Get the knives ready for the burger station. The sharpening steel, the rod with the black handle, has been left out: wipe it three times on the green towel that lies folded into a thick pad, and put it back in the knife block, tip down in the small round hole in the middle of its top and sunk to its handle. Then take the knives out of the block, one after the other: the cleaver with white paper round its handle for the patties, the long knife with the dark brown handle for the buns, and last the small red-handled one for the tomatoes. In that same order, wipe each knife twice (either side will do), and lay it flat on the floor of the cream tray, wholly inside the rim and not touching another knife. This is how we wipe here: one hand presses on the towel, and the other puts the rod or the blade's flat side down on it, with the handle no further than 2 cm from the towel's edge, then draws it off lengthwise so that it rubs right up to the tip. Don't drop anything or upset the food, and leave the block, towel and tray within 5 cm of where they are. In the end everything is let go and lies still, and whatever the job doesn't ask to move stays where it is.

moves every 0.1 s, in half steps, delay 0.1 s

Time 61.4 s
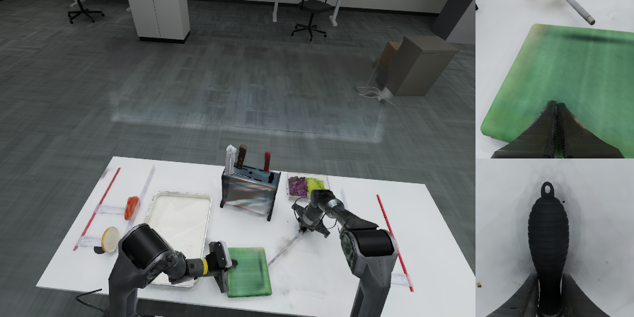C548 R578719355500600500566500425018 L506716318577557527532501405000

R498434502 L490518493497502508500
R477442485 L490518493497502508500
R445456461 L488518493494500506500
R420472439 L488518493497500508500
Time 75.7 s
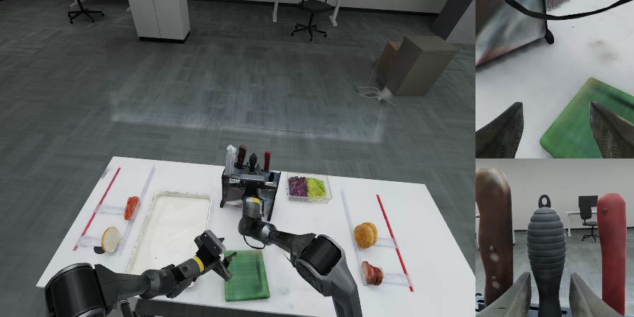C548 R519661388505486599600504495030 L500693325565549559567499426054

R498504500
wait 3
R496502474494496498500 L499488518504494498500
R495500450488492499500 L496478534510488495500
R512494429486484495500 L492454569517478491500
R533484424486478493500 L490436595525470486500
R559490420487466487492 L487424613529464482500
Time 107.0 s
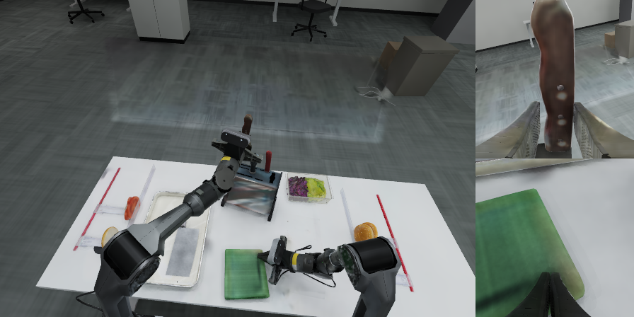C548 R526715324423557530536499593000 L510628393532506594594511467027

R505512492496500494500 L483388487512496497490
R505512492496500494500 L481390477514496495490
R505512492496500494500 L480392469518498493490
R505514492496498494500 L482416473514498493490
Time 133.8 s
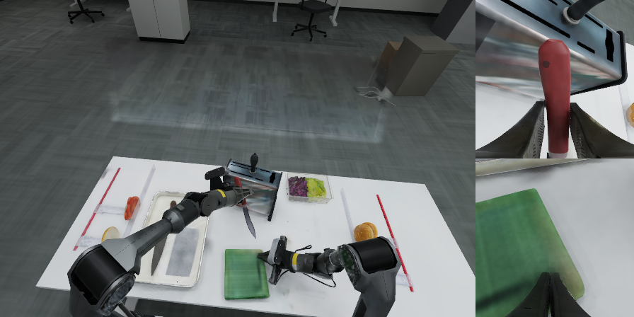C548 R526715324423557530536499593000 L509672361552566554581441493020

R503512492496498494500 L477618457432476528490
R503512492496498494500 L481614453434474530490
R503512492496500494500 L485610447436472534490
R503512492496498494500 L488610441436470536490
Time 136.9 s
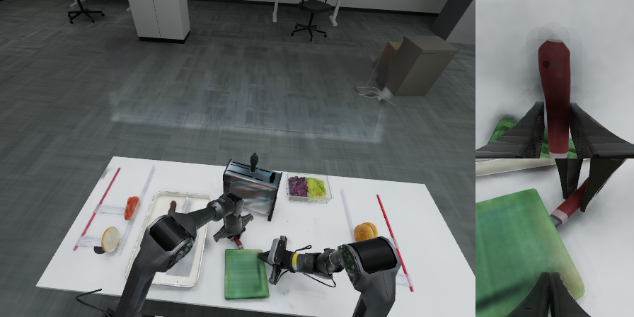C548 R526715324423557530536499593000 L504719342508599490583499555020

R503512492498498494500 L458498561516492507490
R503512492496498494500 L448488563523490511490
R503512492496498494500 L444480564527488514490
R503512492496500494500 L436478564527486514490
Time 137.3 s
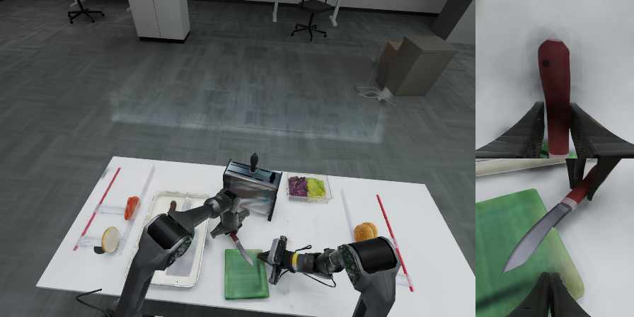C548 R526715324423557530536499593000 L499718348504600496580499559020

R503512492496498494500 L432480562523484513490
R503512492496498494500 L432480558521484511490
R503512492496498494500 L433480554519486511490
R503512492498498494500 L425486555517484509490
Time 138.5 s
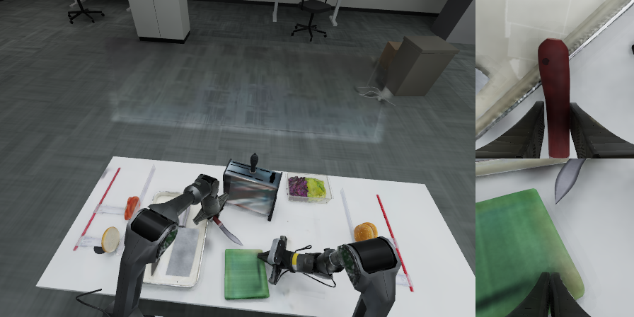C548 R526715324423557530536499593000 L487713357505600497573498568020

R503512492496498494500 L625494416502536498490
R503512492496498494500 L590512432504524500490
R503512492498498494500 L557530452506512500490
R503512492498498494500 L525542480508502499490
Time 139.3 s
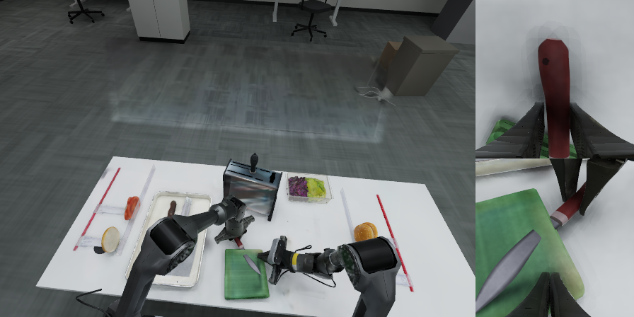C548 R526715324423557530536499593000 L505720342505600496583498555020

R503512492498498494500 L477506542510498503490
R503512492498498494500 L465502552512496507490
R503512492496498494500 L454496563517492509490
R503512492496498494500 L446486564521490513490
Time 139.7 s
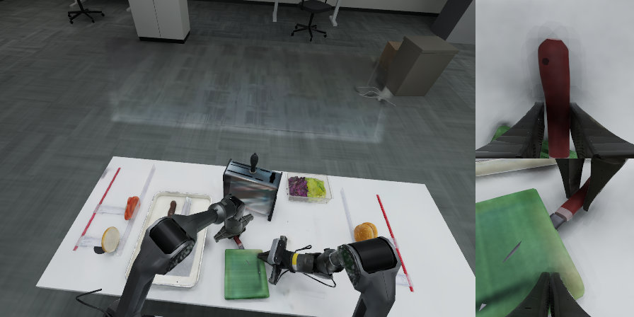C548 R526715324423557530536499593000 L502719345503600499582498557020

R503512492496500494500 L442478560523488515490
R503512492498498494500 L438476558523486515490
R503512492496498494500 L432478558521484513490
R503512492496498494500 L429480553519484511490
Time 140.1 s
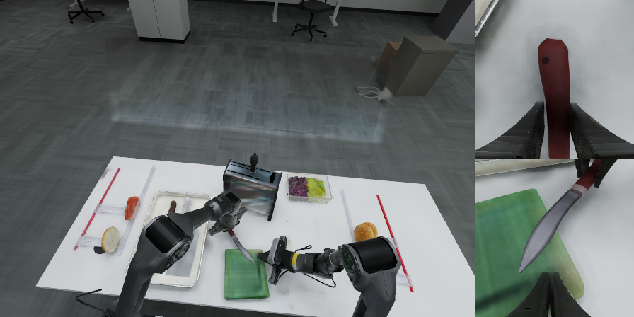C548 R526715324423557530536499593000 L496717351497600507579498562020

R503514492496498494500 L433480550519486511490
R503512492498498494500 L423484553517484509490
R503512492498498494500 L413490556512482507490
R503512492496498494500 L433488544502486498490
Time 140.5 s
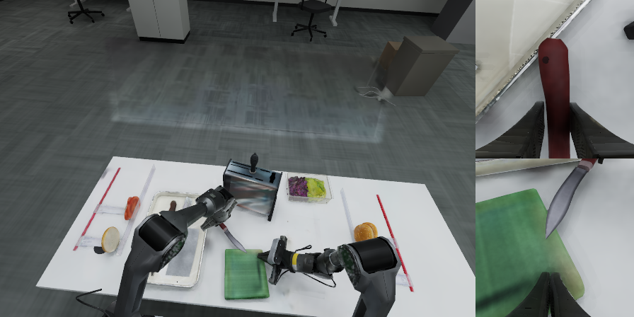C548 R526715324423557530536499593000 L486715357491599513572498569020

R503512492496498494500 L460484529491494489490
R503512492496498494500 L485480515485500483490
R503512492496498494500 L501476508483504477490
R503512492498498494500 L502482508489502485490
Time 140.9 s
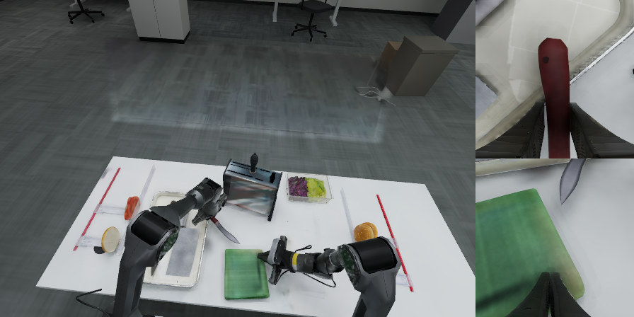C548 R526715324423557530536499593000 L479713361497600506568498573020

R503512492498498494500 L501490508496502492490
R503512492496498494500 L501494510
R503512492496498494500 L499494510
R503512492496500494500 L499492510
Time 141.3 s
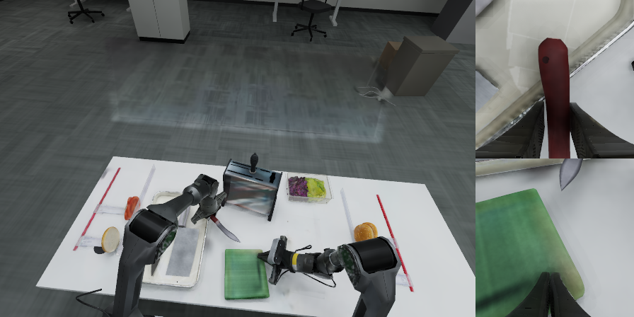C548 R526715324423557530536499593000 L479712361500600503568498573020

R503512492498498494500 L499492510
R503512492498498494500 L499494510
R503512492496498494500 L497496508
R503512492496498494500 L498498504
R503512492496498494500
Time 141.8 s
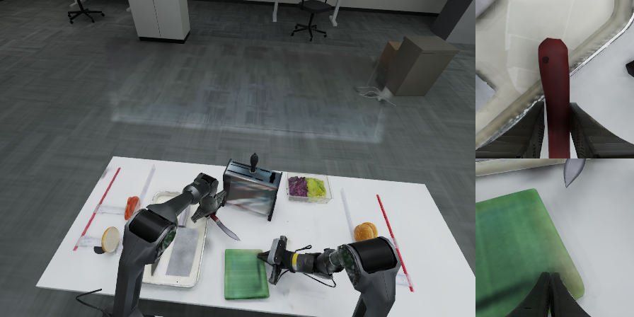C548 R526715324423557530536499593000 L479712362500600504568497573020

R503512492498498494500
R503512492498498494500
R503512492496498494500
R501508492496498494500 L482482499502510498490
R500502494496498494500 L464466496504518498490
R496496496498498494500 L420466495506538500490
R494492496498498494500 L387474493504552502490
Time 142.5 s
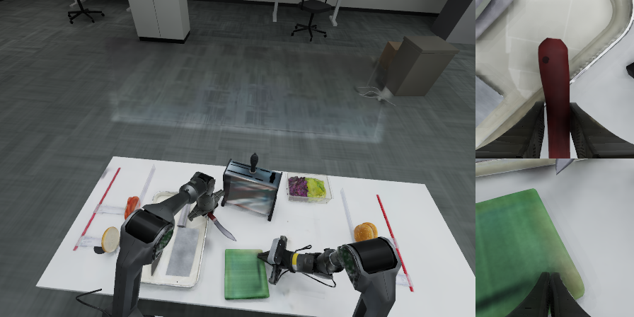C548 R526715324424557530537500593000 L474708362501600505575496566020

R492486499500498494500 L362496497504562504490
R490480499 L352508505504566506490
R488468497 L348508510508566505490
R486454499 L346500510510564507490
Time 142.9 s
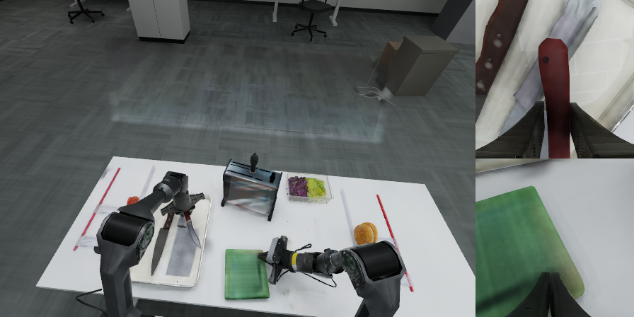C548 R527715324427562530539501592000 L449709362500600504593498537020

R498438494504494504519 L360508507512562505490
R509426489506494508519 L374518502512562505490
R525404486509494509540 L416546499508550503490
R535390480509492511532 L452568497506538502490
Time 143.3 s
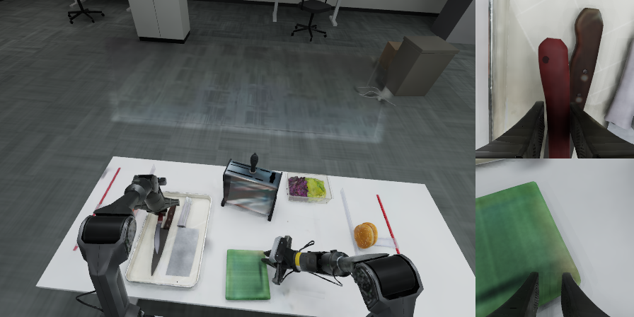C548 R531711322430566529539501592024 L429711363500600508600499508020

R529398478507492512520 L482572497502520500490
R518414475505490514505 L496566496500510500490
R497434480505490514500 L500540498
R483448485505488514500 L502520498
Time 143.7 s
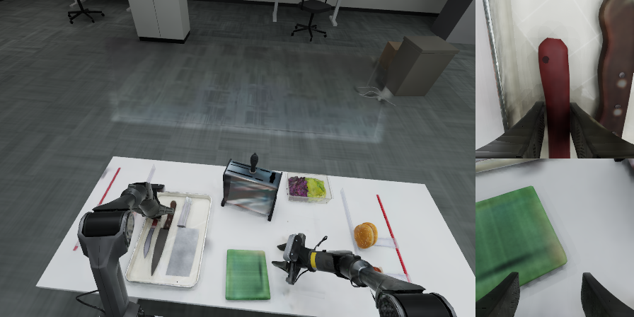C548 R540701320431566531541500591050 L425721363501600509600500494020

R475458490505488514500 L502510498502498498515
R476460494507490514500 L502508496500498498515
R476460496507490514500 L502508496500498498512
R476460496507490514500 L502508494
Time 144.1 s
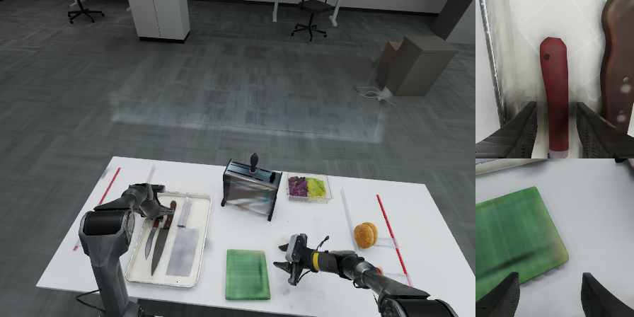C548 R540700319430565530540500592050 L425721363501600510600500494032

R478466495507490512500 L502506496
R484474497504494508500 L500504496
R490484499502496504500
R494494498
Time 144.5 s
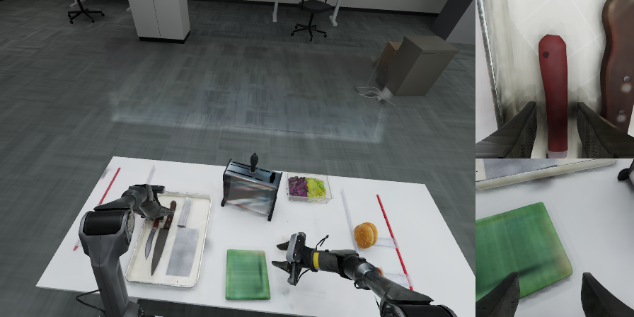C548 R538696319426561529537500593050 L425722362501600509600499495032

R498500498
R498500498
hold
L500476500
L500452500
L493416478500500500511
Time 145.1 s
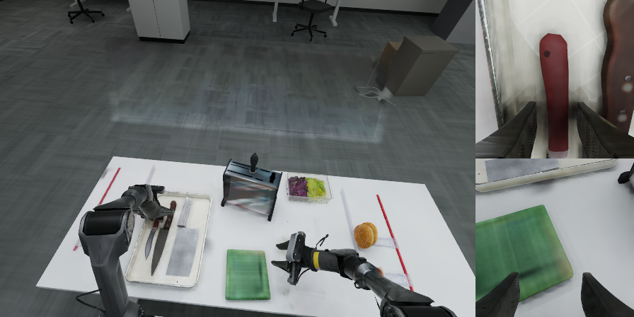C548 R537696319426561529536500593050 L425721362501600509600499495032

L482384461502502502511
L468376432502502502522
L458386404500502502517
L462416408498502502509
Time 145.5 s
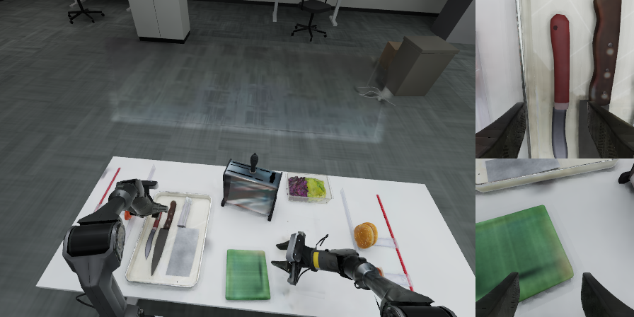C548 R537696319426561529536500593050 L422705356502599511600498496055

L471434424
L483460455
L493478476
L497488488
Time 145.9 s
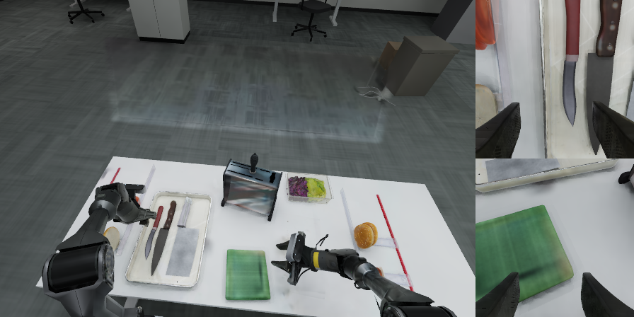C548 R537696319426561529536500593050 L418696346502599511600499496059

L499492492
L499492492
L498490494
L500492494
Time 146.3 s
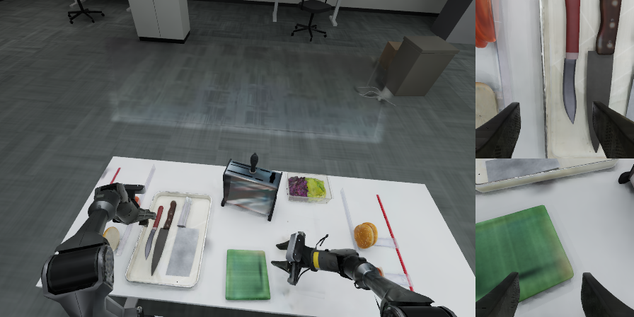C548 R537696319426561529536500593050 L418695345502599511600499496059

L500496496
hold
hold
hold
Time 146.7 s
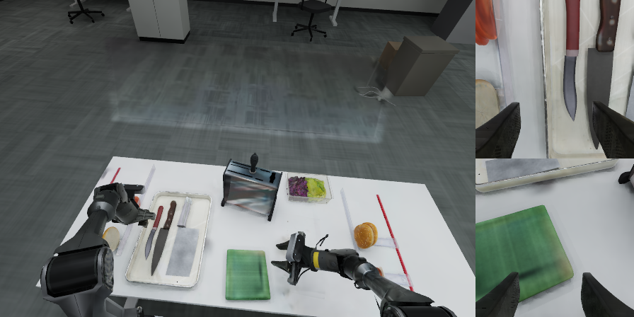C548 R537696319426561529536500593050 L418695344501599511600499495059

hold
hold
hold
hold
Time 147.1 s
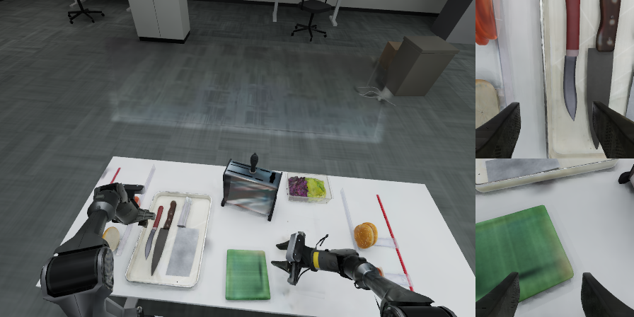C548 R537696319426561529536500593050 L418695344501599511600499495059

hold
hold
hold
hold
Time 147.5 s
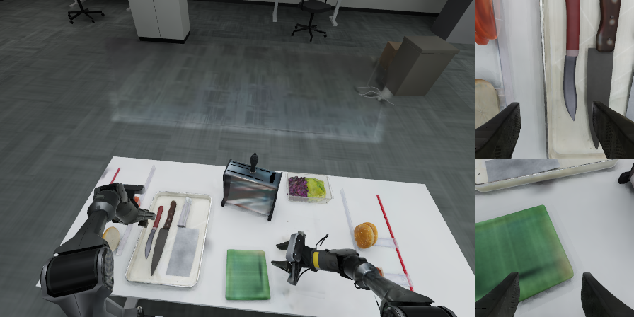C548 R537696319426561529536500593050 L418695344501599511600499495059

hold
hold
hold
hold
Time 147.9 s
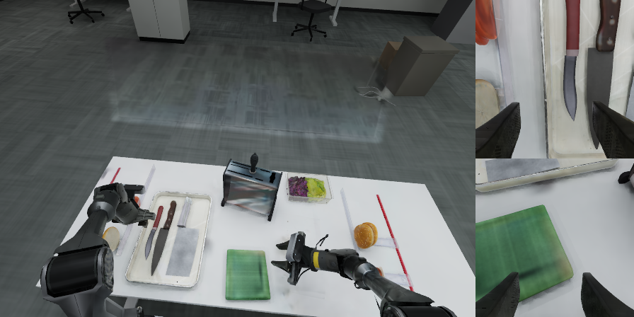C548 R537696319426561529536500593050 L418695344501599511600499495059

done
